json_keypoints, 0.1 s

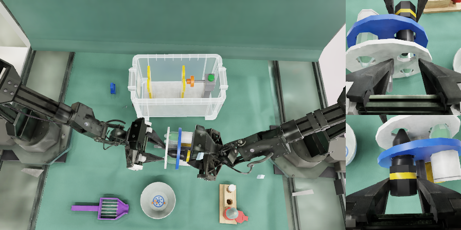R -66 -70 100, 7 64 -77, 99 -11 0, 36. L -57 26 108, -9 -86 -51, -100 10 1, 35. Camera -281 -12 924, 40 1 -92, 5 -100 1
{"right": {"points": [-74.4, -145.8, 192.4, -93.3, -66.4, 100.2, -37.9, -72.7, 100.2]}, "left": {"points": [-46.5, 129.0, 169.0, -84.5, 28.7, 108.5, -29.7, 23.4, 108.0]}}

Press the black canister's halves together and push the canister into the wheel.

{"right": {"points": [-74.3, -139.3, 192.4, -75.8, -61.6, 100.4, -55.9, -63.9, 100.4]}, "left": {"points": [-46.5, 129.2, 168.8, -83.8, 28.9, 108.2, -30.4, 23.7, 107.7]}}
